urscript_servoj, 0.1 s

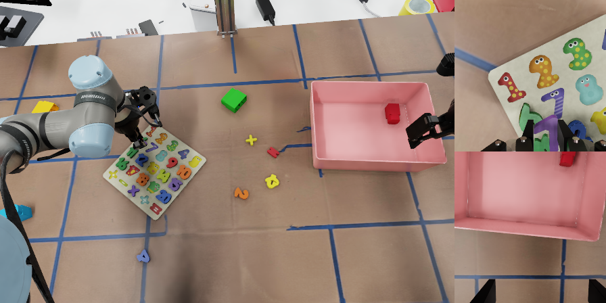R joints 67 -101 114 -104 -90 -23, 427 -410 251, 0 0 -100, 0 -100 0, 87. L joints -87 -115 -107 -48 90 67, 578 271 43, 0 0 -100, -90 -43 0, 26. Camera 186 -21 808, 41 4 -91, -4 -100 -6
servoj([1.1730, -1.7554, 1.9851, -1.8114, -1.5744, -0.3989]) # right
rq_move(0) # right
servoj([-1.5210, -2.0136, -1.8631, -0.8342, 1.5755, 1.1777]) # left
rq_move(180) # left

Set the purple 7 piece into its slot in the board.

servoj([-1.5643, -2.0491, -1.8607, -0.7943, 1.5754, 1.2406]) # left
rq_move(254) # left
